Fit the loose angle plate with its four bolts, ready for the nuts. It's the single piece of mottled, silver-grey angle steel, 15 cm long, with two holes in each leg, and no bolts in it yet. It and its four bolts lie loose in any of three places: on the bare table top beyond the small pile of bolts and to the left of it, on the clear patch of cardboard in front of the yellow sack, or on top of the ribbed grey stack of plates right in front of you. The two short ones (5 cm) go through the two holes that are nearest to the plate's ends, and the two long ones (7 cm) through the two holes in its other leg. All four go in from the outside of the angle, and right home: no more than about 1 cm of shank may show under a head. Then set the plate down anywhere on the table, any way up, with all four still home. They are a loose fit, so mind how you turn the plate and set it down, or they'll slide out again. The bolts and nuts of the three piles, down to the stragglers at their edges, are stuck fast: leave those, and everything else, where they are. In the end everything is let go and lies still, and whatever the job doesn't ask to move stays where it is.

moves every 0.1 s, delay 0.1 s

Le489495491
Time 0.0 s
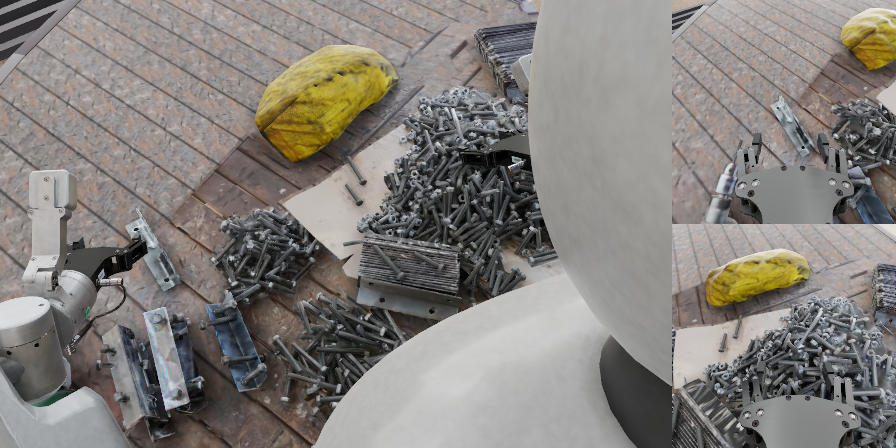C556 R551666399461558571588501547070e616656291 L418665354492558581600502509069e464658240

Le478490482
L499503498e473486478
L500503498e473484479
L500503498e473482480
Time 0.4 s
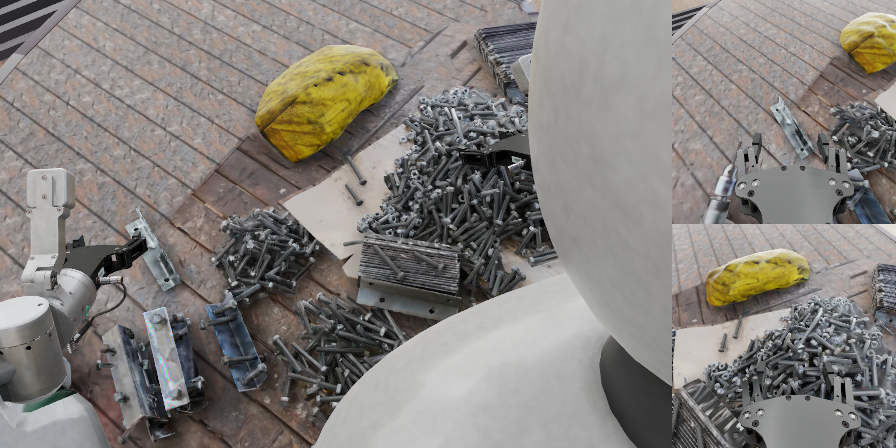C556 R551666399461558571588501547070e616656291 L418664354492557582600501509069e457655235

L499503498e473481482
L499503498e474479483
L499503498e476479486
L499503498
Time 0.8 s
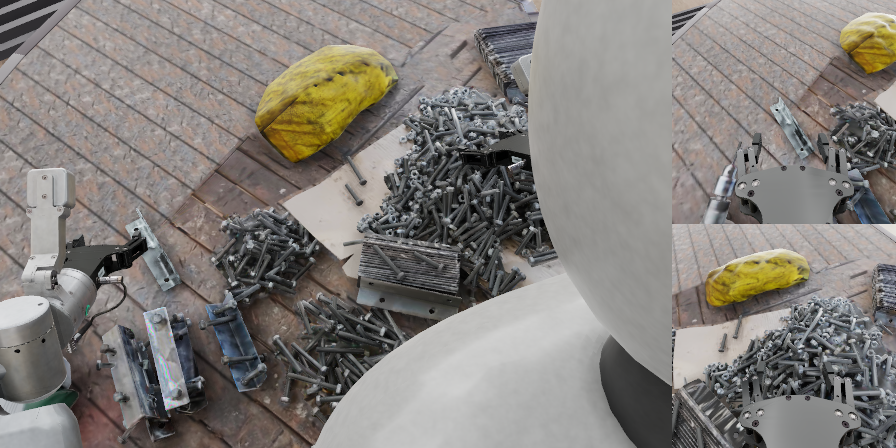C556 R551666399461558571588501547070e616656291 L419664354492557582600501509069e447648228

L499503498
hold
hold
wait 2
L501505505494495498460
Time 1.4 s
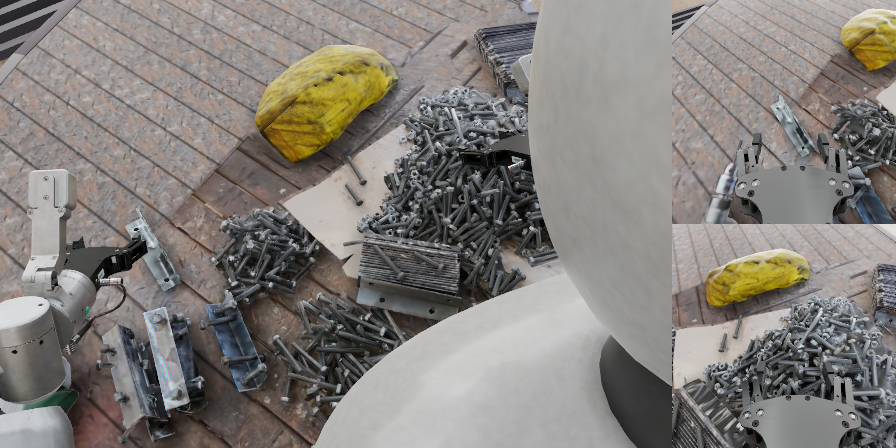C556 R551666399461558571588501547070e616656291 L418665354492558581600502509069e444645226

L502509511489490496460
L506508522489489495465
L507510527490489495484
L508512529490489495494
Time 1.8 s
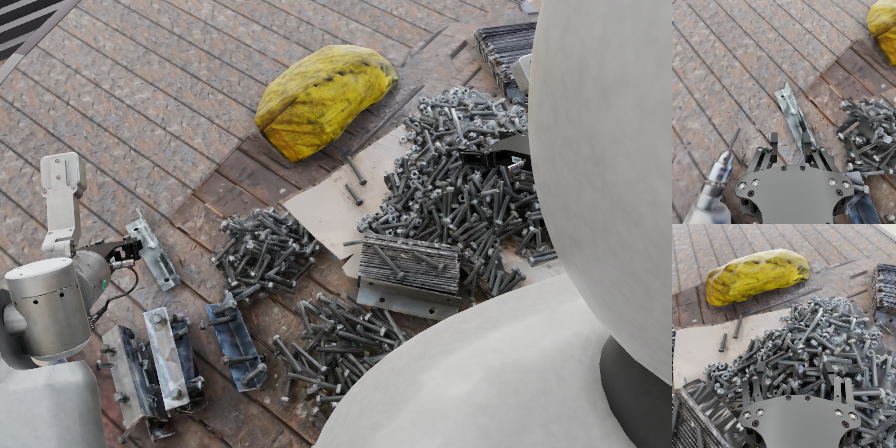C556 R551666399461558571588501547070e616656291 L419671358485570569597498523027e445650240

L502517525486488496500e475484544
L503519525485488496500e487488552
L502518525485487496500e500494557
L503508519492493498500
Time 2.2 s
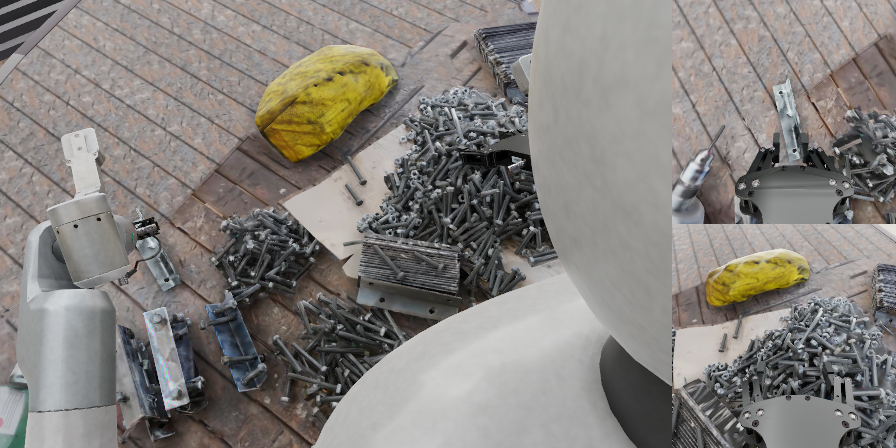C556 R551666399461558571588501547070e616656291 L420679366480583552592498540024e439646256

L505506516495495498500
L502512512493493497500e502493526
L507513514493494496500e497489526
L499504509496496499500
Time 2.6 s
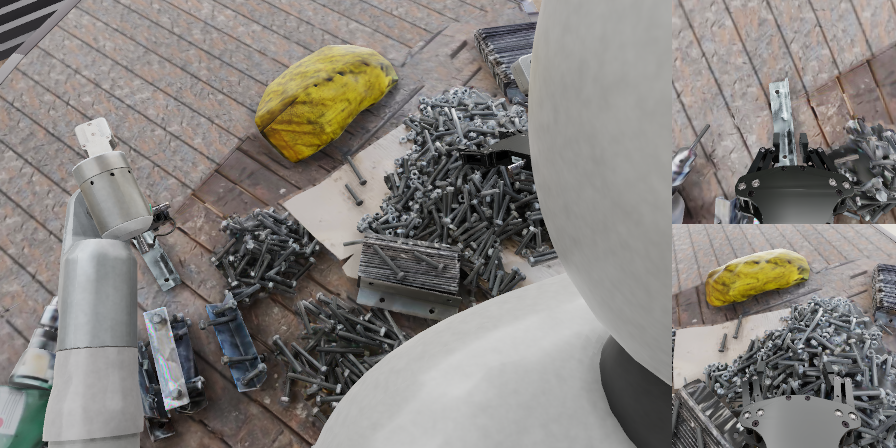C556 R551666399461558571588501547070e616656291 L422684371479589540587498549024e441645269

L500504506497497499500
L502507505496496499500e494490510
L503507505497496498500e490487510
L497504503497497500500
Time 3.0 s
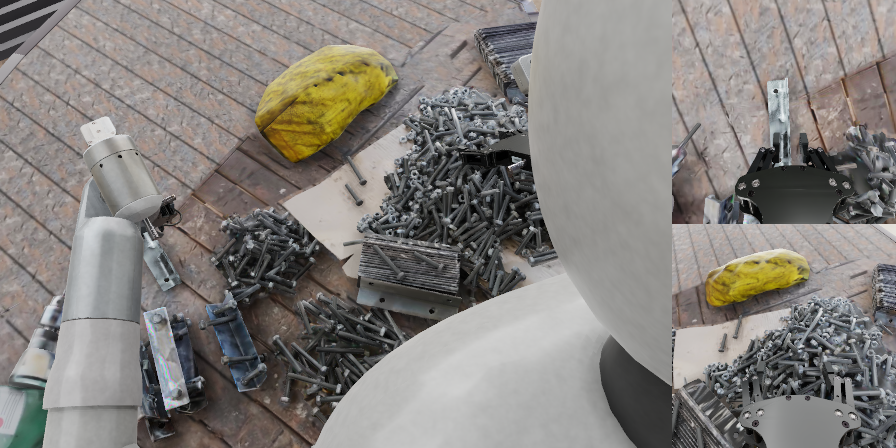C556 R551666399461558571588501547070e616656291 L423687373479592535584499554024e440642274

L498504503497498500500
L502504504497498499500e493490508
L503504504498498498500e490487507
L497503502498498500500
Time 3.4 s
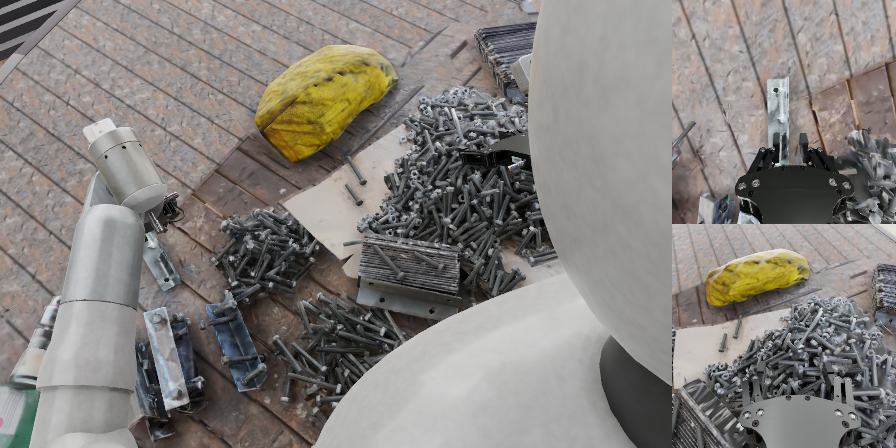C556 R551666399461558571588501547070e616656291 L423690374479593529582500557024e437639277

L498501502
Le497496502
L502499502
hold
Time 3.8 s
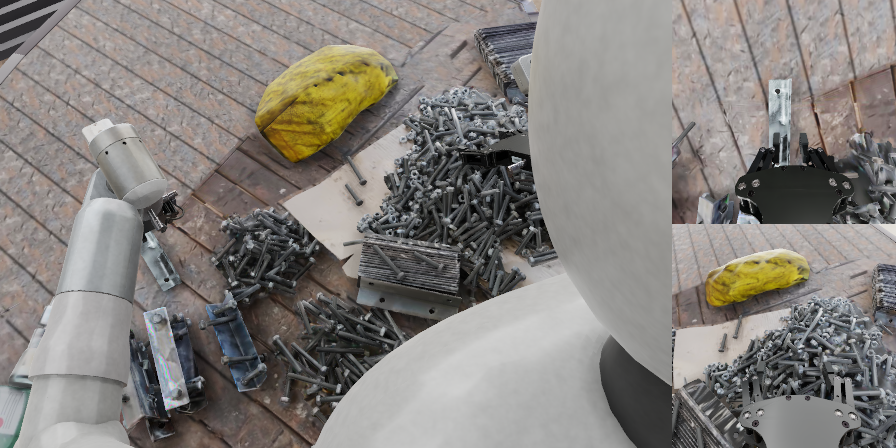C556 R551666399461558571588501547070e616656291 L422691374479594527581501558024e436636278

hold
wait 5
L500502500
L500505500
L500507499
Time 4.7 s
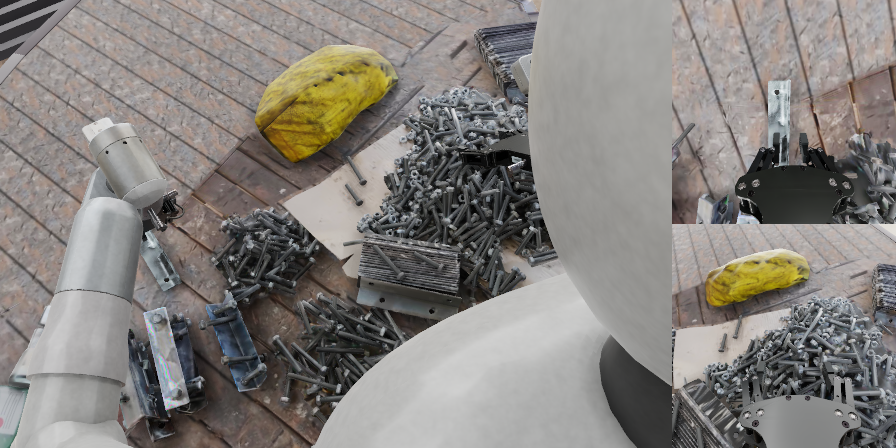C556 R551666399461558571588501547070e616656291 L422691375479594528581501558024e435636278

L500508499e489489499
L501508499e487486499
L495505499
L498503500
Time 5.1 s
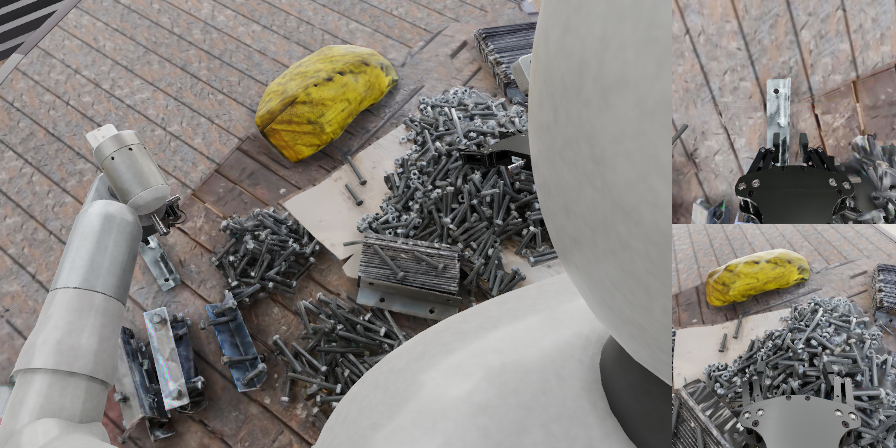C556 R551666399461558571588501547070e616656291 L422694374479594528581501558024e433633278

L499504500
L500505500e494493501
L500507500e494492501
L497506499
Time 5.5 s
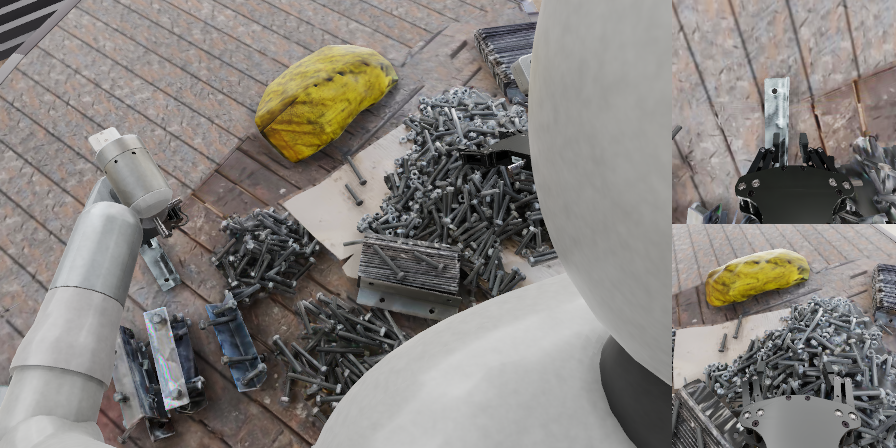C556 R551666399461558571588501547070e616656291 L423695375480594528581500558024e432632278

L498505500
L500506499
L500507499
L501506499
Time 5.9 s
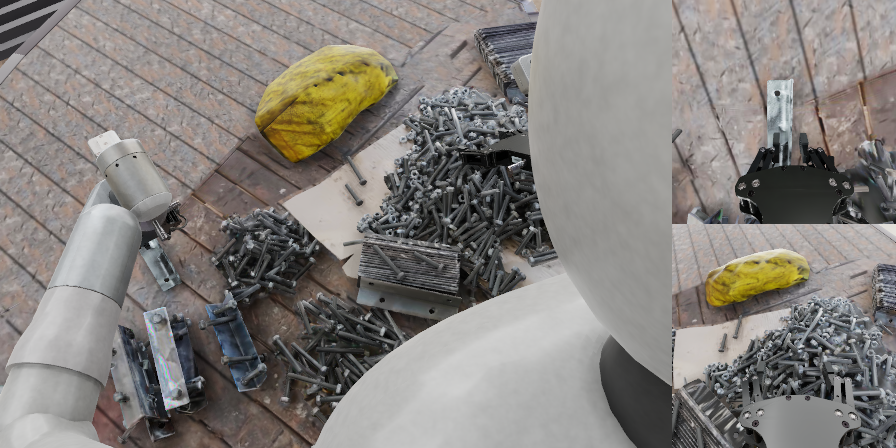C556 R551666399461558571588501547070e616656291 L422697375479594528581501558024e431631278

L501504500e497496501
L502502500e497495501
hold
hold
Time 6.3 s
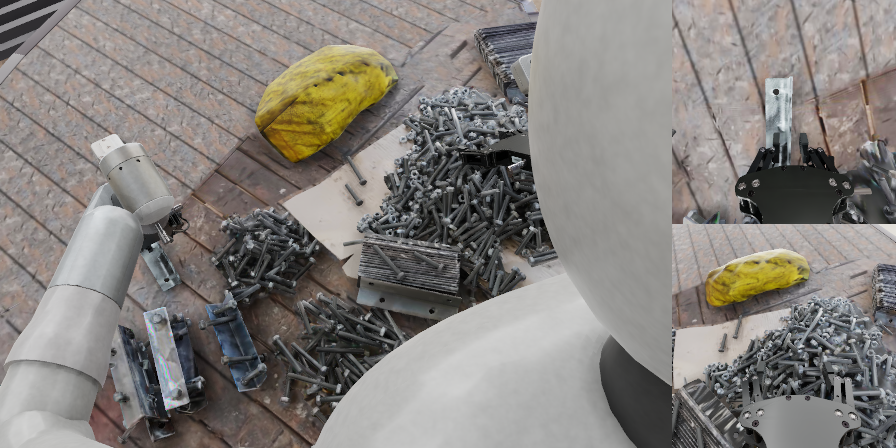C556 R551666399461558571588501547070e616656291 L422699374479594527581501558024e430630278

hold
hold
L500500500500501500476
L500500500500501500476
L500500500500500500486
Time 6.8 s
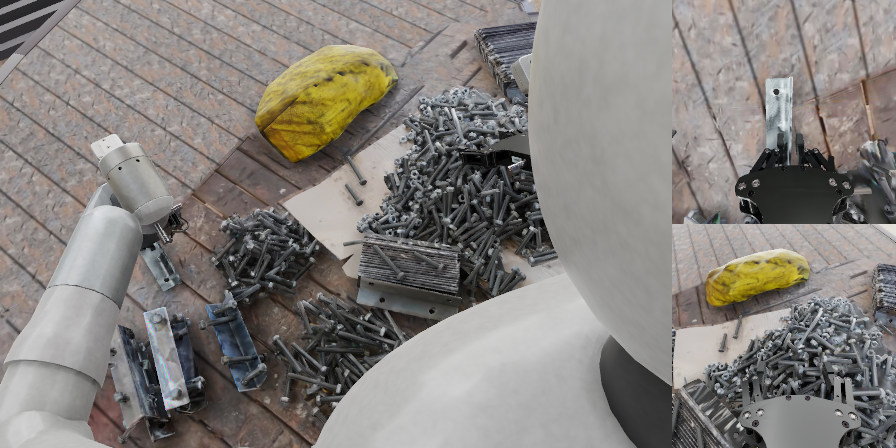C556 R551666399461558571588501547070e616656291 L422699374479594527581501558008e430630278

hold
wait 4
L500495500
L500490500
L499488501499505506498
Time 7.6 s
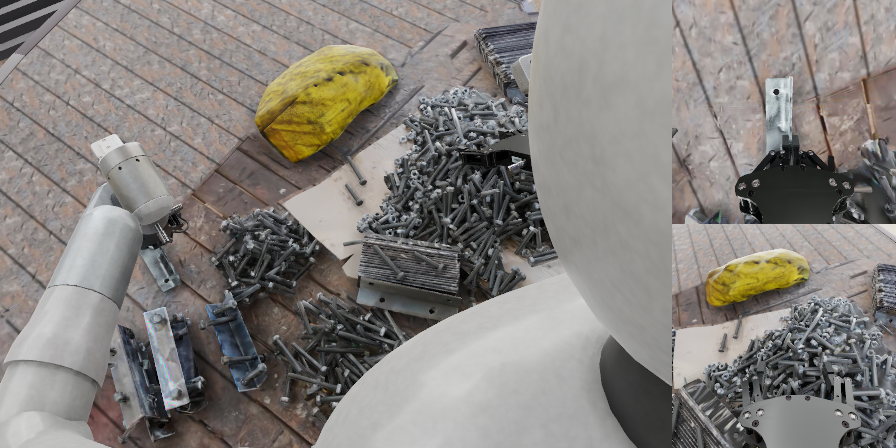C556 R551666399461558571588501547070e616656291 L422699374479594527581501558002e430630278

L496489501497509513498
L495492500496510515497
L494493499497510514498
L491495498497510515497e493489501
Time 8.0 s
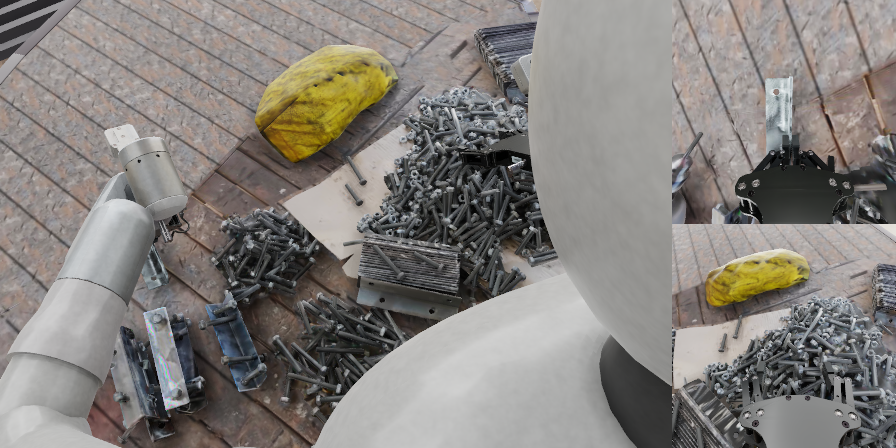C556 R551666399461558571588501547070e616656291 L420695373466591526586518548002e430628279

L488498497496510515498e493488501
L486498498496511516498
L487499498497511515497
L489501497497510515498
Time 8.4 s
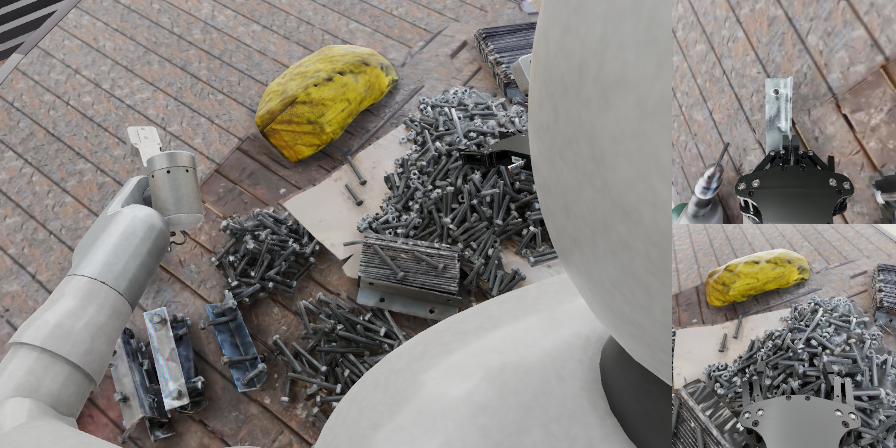C556 R551666399461558571588501547070e616656291 L416694373453584527586537536002e428626280

L487501498496510515497
L488502499496510515497
L487501500496510515498
L488501502496510515497e499492506
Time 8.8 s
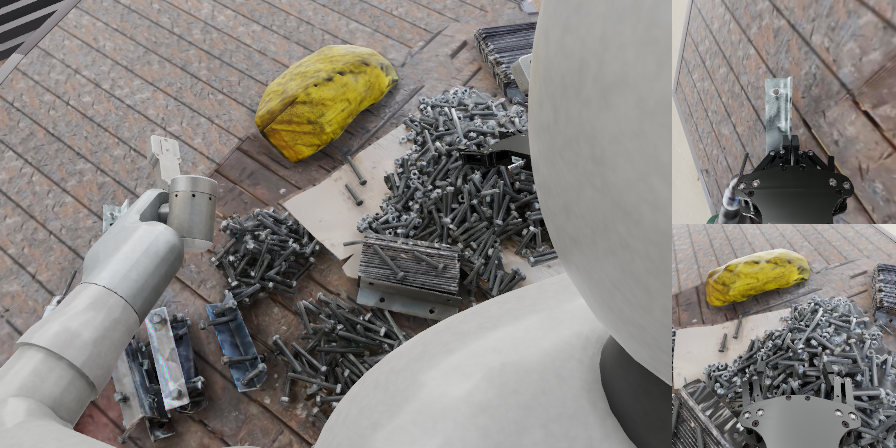C556 R551666399461558571588501547070e616656291 L411695372439572531579559519002e428625280

L488500505496509515497e500492508
L491499509496510516497
L496501511496510515497
L500506508496510515498
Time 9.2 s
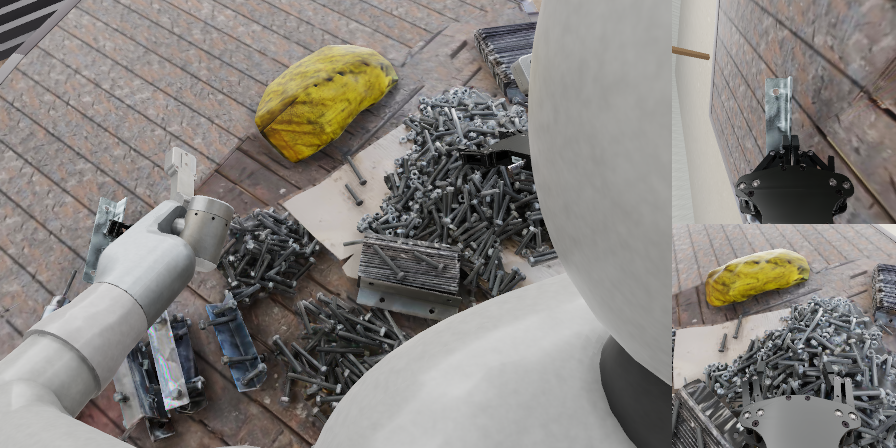C556 R551666399461558571588501547070e616656291 L406695374430561536567574506002e428623282

L500508505497509514497
L501507502498506509497
L501507500499502503497
L500506500
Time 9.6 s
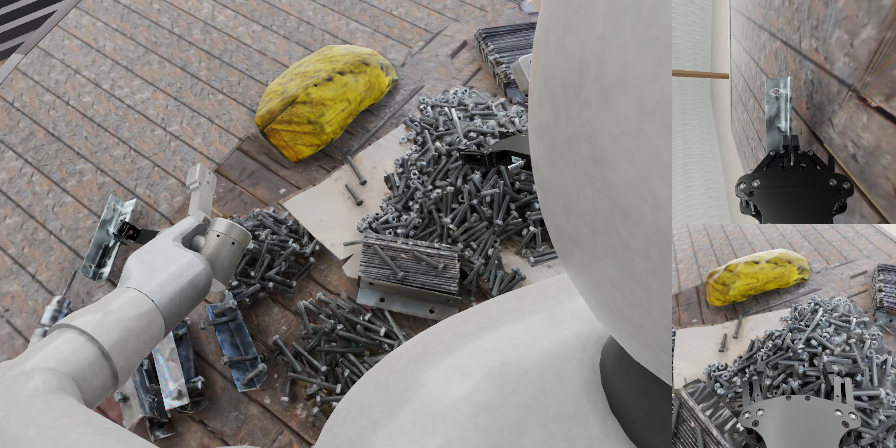C556 R551666399461558571588501547070e616656291 L406698376424550542553585495002e431625285

L500506500
L500505500
L500506500
L500509499
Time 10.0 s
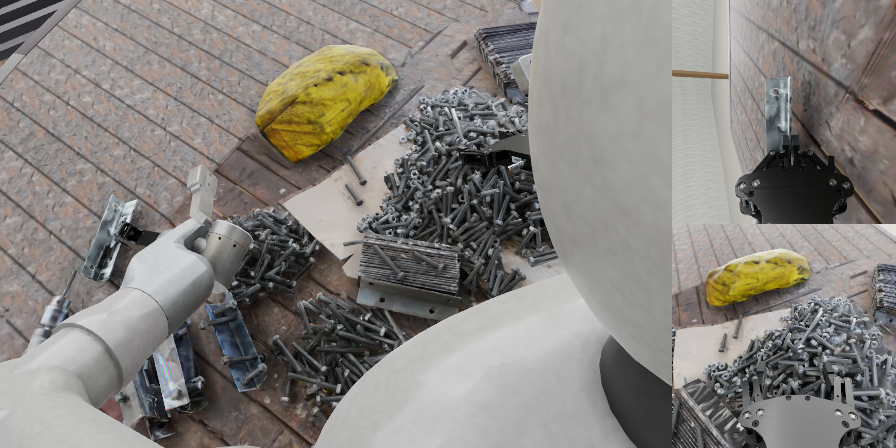C556 R551666399461558571588501547070e616656291 L406699376424549543553585496002e432626286

L501510498
L502510496
L502510494
L502510494
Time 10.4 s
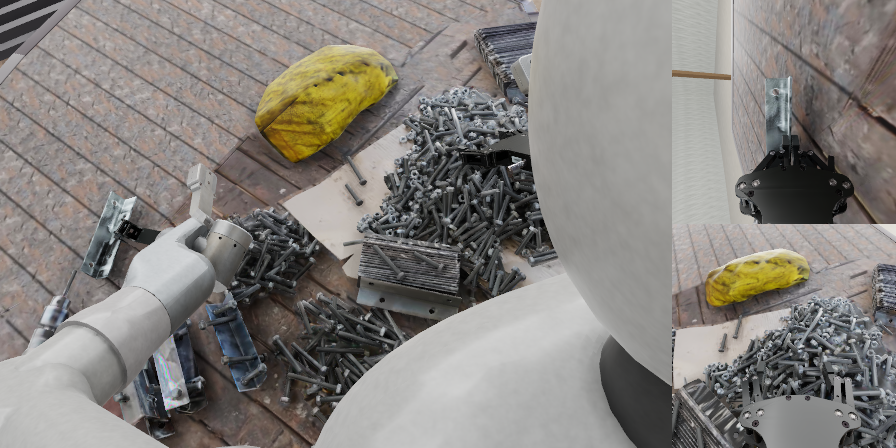C556 R551666399461558571588501547070e616656292 L406699378424548543552586497002e432626286

L502510494
L502510494
L502510494
L502510494
L502510494
R489509498496500496460 L501504497499500499515
R478518496491500493460 L500499500500500500515
R467517497491499494467 L503499500500500500513
R465513500494499494487 L506500499
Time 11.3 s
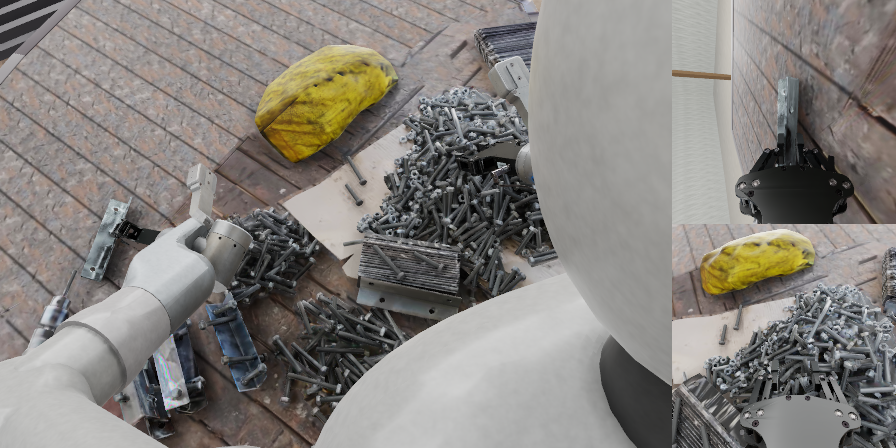C556 R548670398465565567589499546038e612657295 L406699378424548543552585497013e432626286

R467514500495499493500 L508500499
R477509500497499496500 L506501499
R477508501496500496500 L507499499
R472513500494500495500e480495528 L510497499
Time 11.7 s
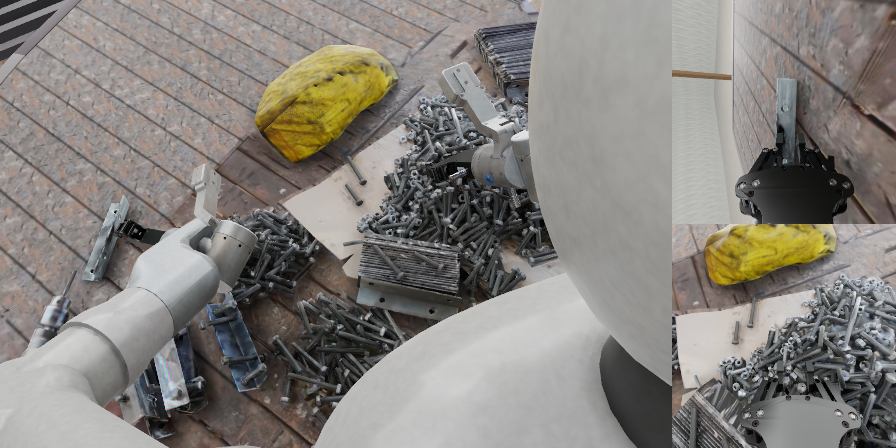C556 R536675397470573562588496547026e609656307 L408698377423547543552586497016e433626286

R464512501494499495500 L512497499
R476507502497500497500 L508499500
R474507501496499497500 L504499500499500495500
R471513501494500495500e472493520 L502497499498500490500
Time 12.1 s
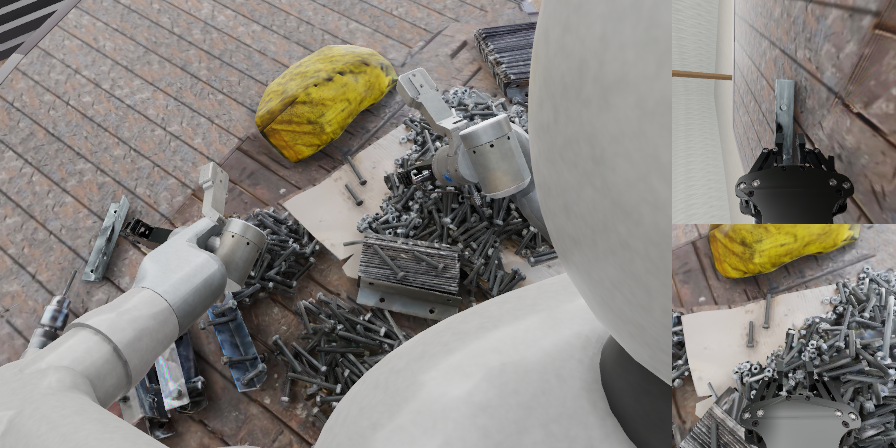C556 R525680397475579556588494547026e600655315 L411697377423547543552586497016e433627286

R464513501494500494500 L498493500499500489500
R476507501496500496500 L497493501500500493500
R476511499495499497500e483490518 L497493501499500493500
R475518502494500495500e482486523 L498493500498500490500
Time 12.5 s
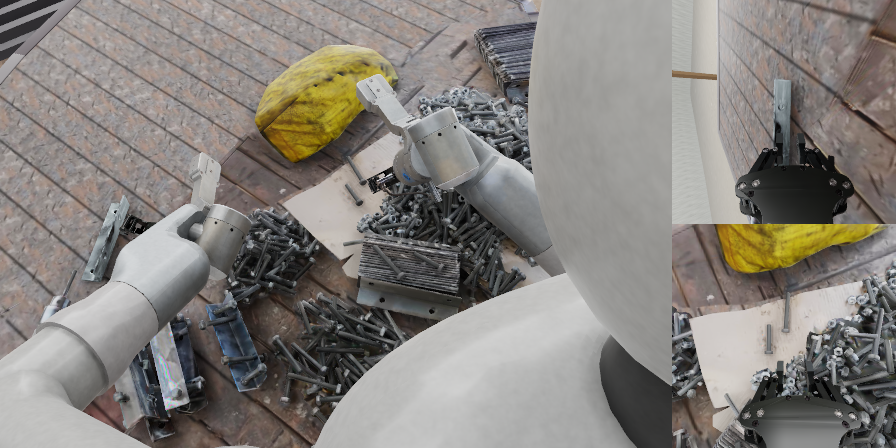C556 R515686397481585550588492547026e588653321 L411696377430558543562578496016e429623284

R472521503495500494500 L495488501499499490500
R480511502497500496500 L496491501500499494500e491483500
R492503500 L495491501500500491500e489478498
R499499501e509492514 L494489501498501486500
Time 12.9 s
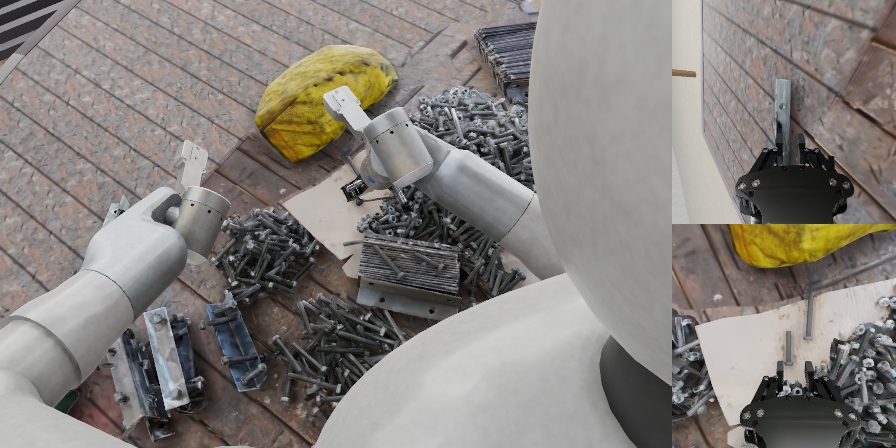C556 R506693397487589543587489548026e580648327 L411694377438567541572569495016e425618283

Re514490517 L488484502498500484500
R504498506 L488485502498499484500
R502499503 L485487501498499484500
L484489501498499484500
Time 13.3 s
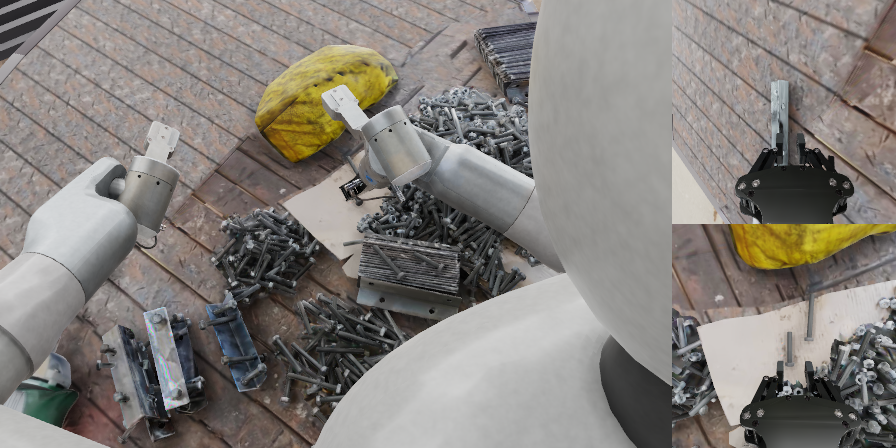C556 R505693397487589543587489548026e582645332 L410690377459583539588547491016e420608280

Re511490514 L481492501498499484500
Re513488517 L482495502498499484500
R504498505 L483501501498499486500
R501498502 L487504501499499488500
